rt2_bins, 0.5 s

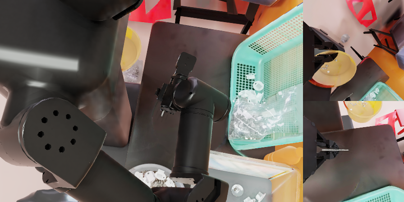R 190 34 38, -9 23 -97, 97 -22 -14, 3. L -89 286 29, 52 0 -85, 54 -77 33, 7. Camera 178 -295 990, -4 32 -95, 99 13 0

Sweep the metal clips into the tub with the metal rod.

0 137 117 119 127 124 134 255 192 135 155 128 128 128 255
